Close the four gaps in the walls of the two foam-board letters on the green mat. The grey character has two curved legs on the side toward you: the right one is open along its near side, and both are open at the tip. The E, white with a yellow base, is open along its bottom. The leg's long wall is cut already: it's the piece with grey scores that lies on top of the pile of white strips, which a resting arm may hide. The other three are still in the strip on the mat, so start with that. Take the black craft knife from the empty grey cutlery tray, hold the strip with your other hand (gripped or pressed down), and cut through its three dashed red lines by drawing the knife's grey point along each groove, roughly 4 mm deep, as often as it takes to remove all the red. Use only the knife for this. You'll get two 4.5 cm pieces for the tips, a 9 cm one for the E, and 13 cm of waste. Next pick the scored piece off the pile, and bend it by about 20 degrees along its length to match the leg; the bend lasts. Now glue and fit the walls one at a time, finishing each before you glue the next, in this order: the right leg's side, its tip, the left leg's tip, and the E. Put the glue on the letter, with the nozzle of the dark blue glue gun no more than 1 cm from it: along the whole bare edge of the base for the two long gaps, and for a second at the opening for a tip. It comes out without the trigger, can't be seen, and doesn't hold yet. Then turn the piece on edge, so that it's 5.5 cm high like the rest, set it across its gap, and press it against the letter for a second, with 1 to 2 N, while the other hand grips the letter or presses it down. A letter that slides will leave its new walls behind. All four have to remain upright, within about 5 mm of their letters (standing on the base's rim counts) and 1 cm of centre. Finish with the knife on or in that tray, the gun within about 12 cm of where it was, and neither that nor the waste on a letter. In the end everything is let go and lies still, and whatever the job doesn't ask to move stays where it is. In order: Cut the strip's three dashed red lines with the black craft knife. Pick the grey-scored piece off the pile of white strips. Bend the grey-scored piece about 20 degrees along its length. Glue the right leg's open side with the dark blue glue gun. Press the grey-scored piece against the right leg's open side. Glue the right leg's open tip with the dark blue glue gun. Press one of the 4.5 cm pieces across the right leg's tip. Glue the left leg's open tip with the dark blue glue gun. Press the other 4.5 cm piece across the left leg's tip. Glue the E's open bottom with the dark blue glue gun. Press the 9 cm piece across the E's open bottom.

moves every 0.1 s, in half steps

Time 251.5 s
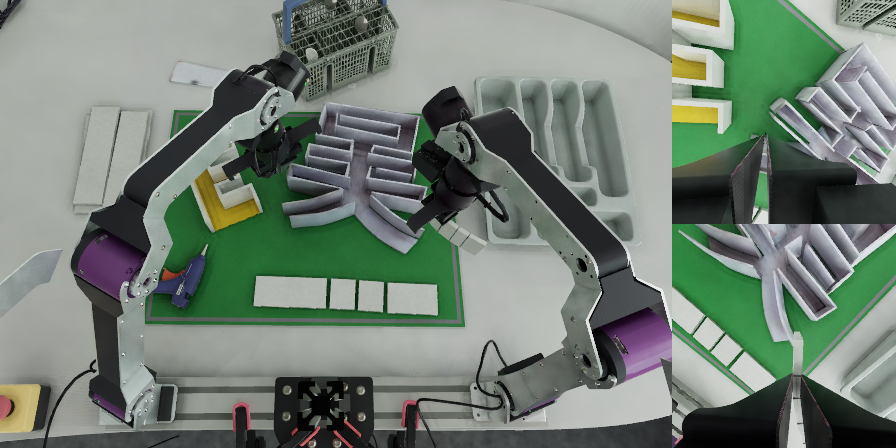C569 R548679320499600500576501565007 L481685346506599512587489548000

R429504514500494500493 L554522559
R453502510 L535518538
R455504508 L535520538
R446506508499498499493 L541518547
R438510508 L550522555
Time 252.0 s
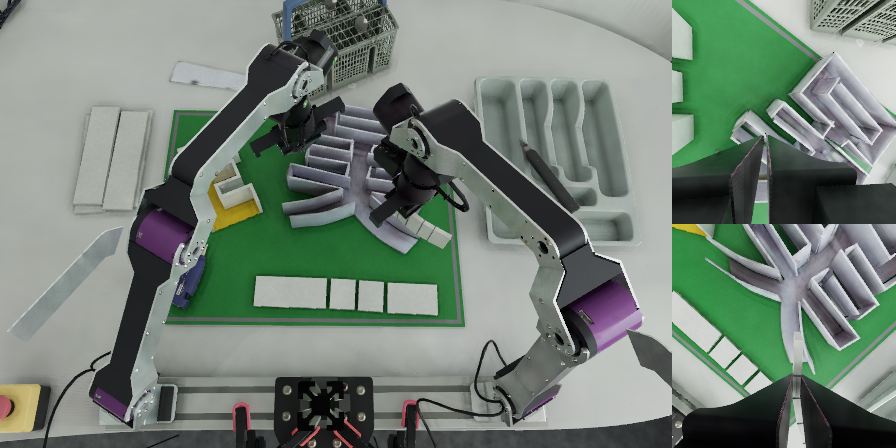C569 R535679323499600500574501567007 L490687357506599512587489548000

R460508506 L534522534
R469512503 L517518514
R467516501 L506510503
R466518500
R472516500
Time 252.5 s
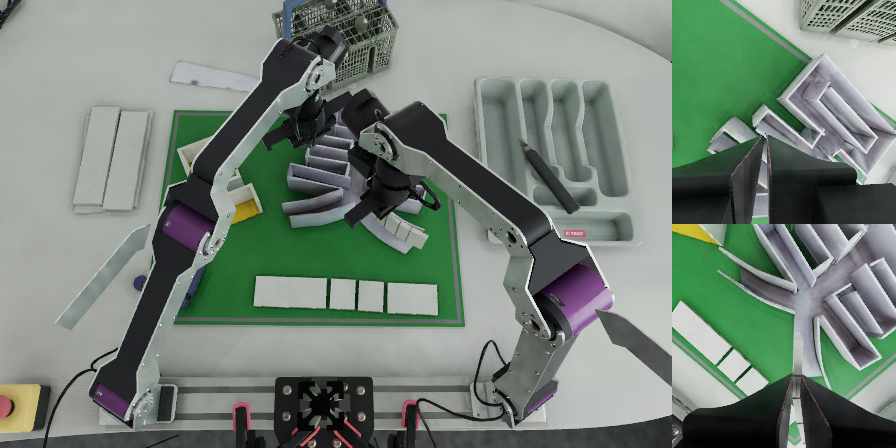C569 R527683323499600499574501567007 L493690361506599512587489548000

R479512501
R482508501
R483508503
R483508503
R484508501
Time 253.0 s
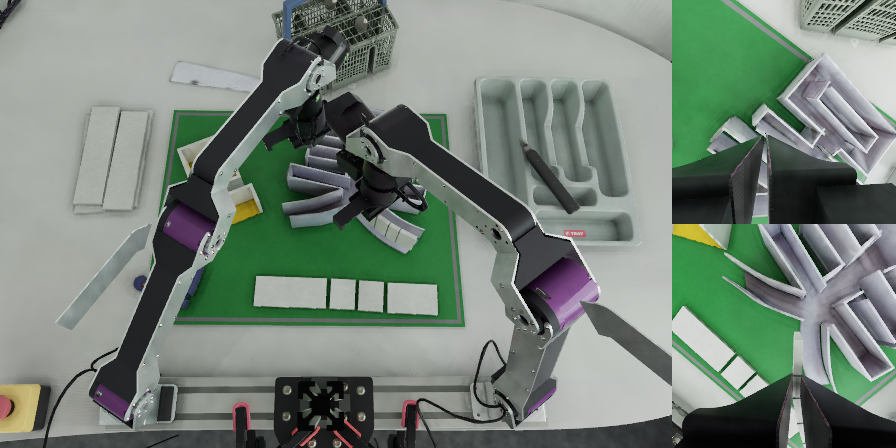C569 R523685323499600499574501567007 L493690360506599512587489548000

R484508501
R490504501
R493502501
hold
hold
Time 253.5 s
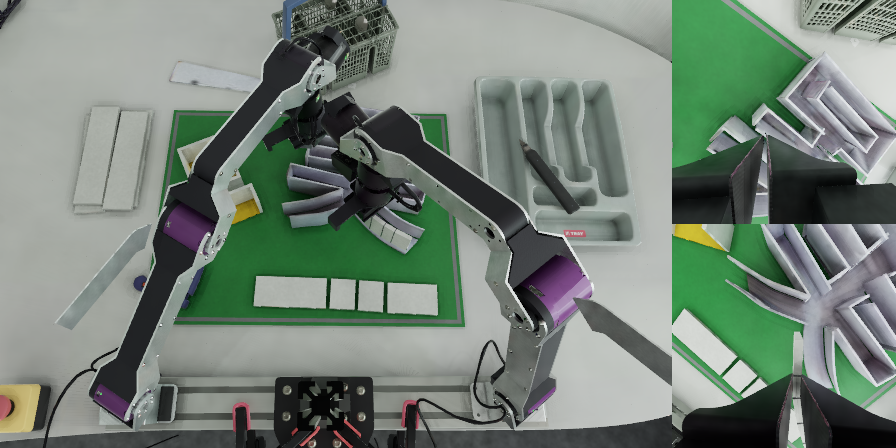C569 R521685324499600499574501567007 L494690360506599512587489548000

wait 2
R500526503 L499516499
R501550504501498501493 L499532499
R507546499 L497526497
R510542493 L497522497
R506538497 L500518500
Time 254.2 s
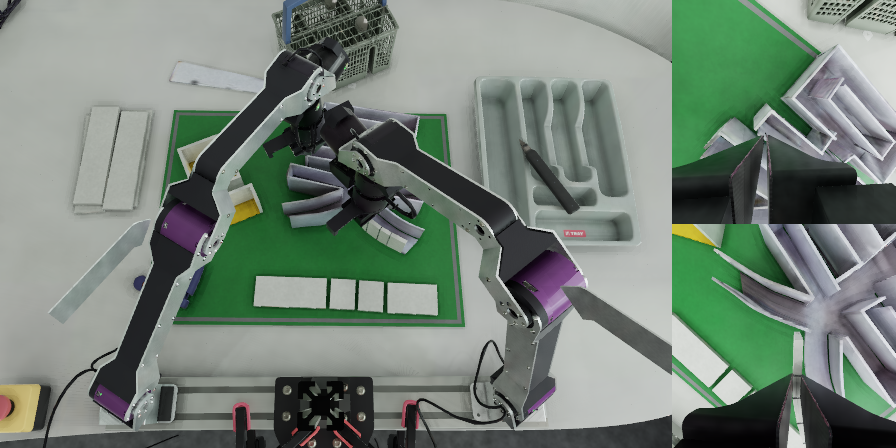C569 R520693325498600501574501568007 L493696360506599511587490548000

R506534497 L499516499
R506530497 L499514499
R506526497 L500512500
R506518497 L500506503
R506514497 L499508499
